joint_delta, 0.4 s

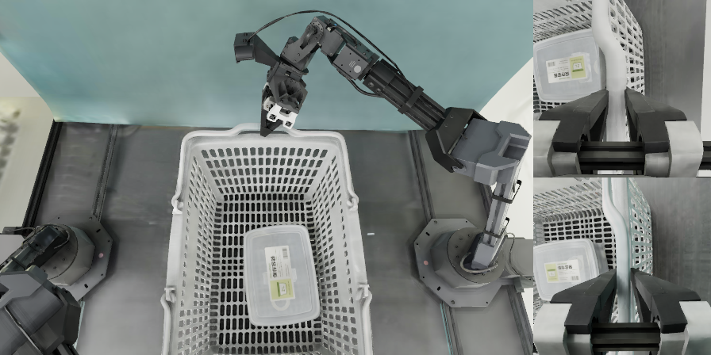R joints -38 27 -38 35 93 -27, 214 3 271, -38 43 -82, 90 -1 -43, 6. L joints -40 34 -47 35 96 -29, -254 -5 258, 37 -43 -82, -91 1 -42, 10. Camera -142 8 840, 40 -2 -92, 0 -100 2

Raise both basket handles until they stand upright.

R496492498505495498495 L500500498500501500495
